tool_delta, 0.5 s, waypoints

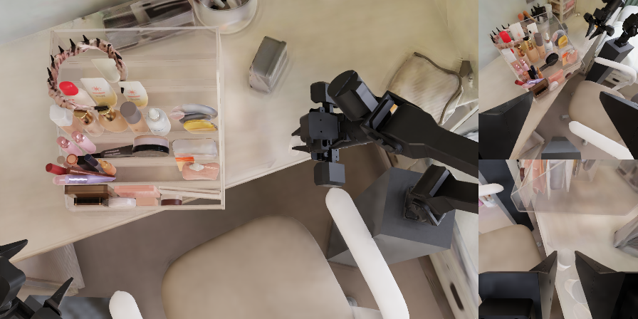R 111 1085 296, -68 73 3, -2 -5 100, 21. L -288 888 54, 47 63 61, 79 0 -61, 86. Camera 1179, 0 97 23, 100 0 0

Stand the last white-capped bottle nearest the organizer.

R496500505500500500514 L500500503499497500500
